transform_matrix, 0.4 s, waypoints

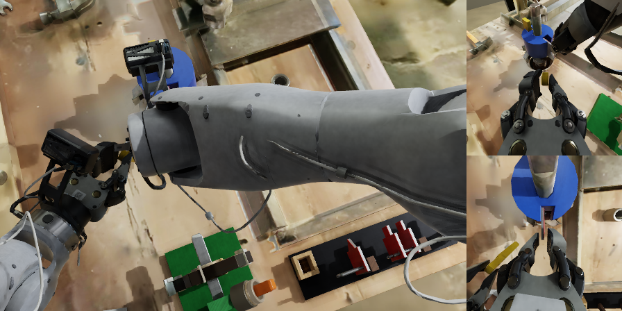R 541 47 111, 52 -1 -86, -2 -100 0, 16. L 487 146 133, 66 -65 -38, -71 -71 0, 13. Camera 223 42 798, 30 -9 -95, -29 -96 0
right matrix: 0.855 -0.025 0.517 0.541 -0.022 -1.000 -0.011 0.047 0.517 -0.002 -0.856 0.111; gripper: 0.016
left matrix: 0.265 -0.705 0.657 0.487 -0.268 -0.709 -0.653 0.146 0.926 -0.003 -0.376 0.133; gripper: 0.013

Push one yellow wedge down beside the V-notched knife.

right matrix: 0.823 0.110 0.558 0.536 0.076 -0.994 0.085 0.033 0.564 -0.027 -0.826 0.159
left matrix: 0.264 -0.706 0.657 0.487 -0.268 -0.708 -0.653 0.147 0.926 -0.004 -0.376 0.133; gripper: 0.000
